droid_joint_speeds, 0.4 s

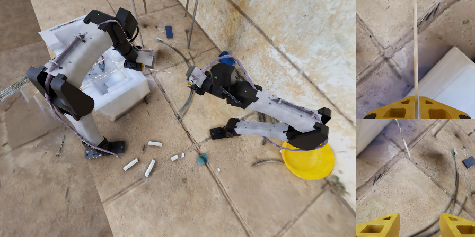R joints 49 56 47 -21 15 -28, 246 -132 250, 73 47 -49, 68 -52 51, 32. L joints -31 116 118 -77 10 76, 365 101 210, 15 -29 -95, -93 29 -23, 1. Camera -82 24 702, 29 -13 -95, -15 -98 9

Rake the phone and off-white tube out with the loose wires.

[0.00, 0.08, 0.07, -0.06, -0.06, -0.13, 0.66, -0.09, 0.10, 0.15, -0.06, 0.02, 0.09, 1.00]
